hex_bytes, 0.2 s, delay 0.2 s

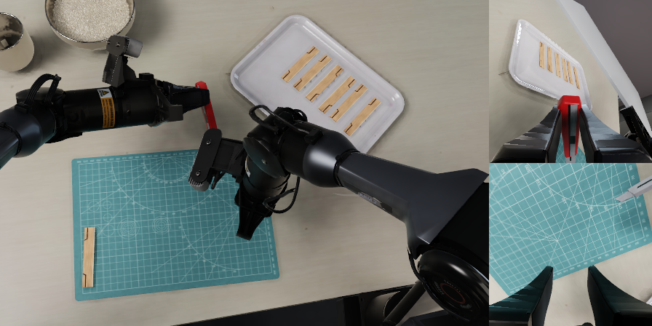R 100 789 232, 0 100 1, 34 0 94, 33. L 7 740 366, 91 28 29, 40 -76 -52, 16. Camera 850, 10 94 33, 99 -10 0

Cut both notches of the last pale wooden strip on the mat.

AD77C87D177575B2B7A60800800800800800800FFF
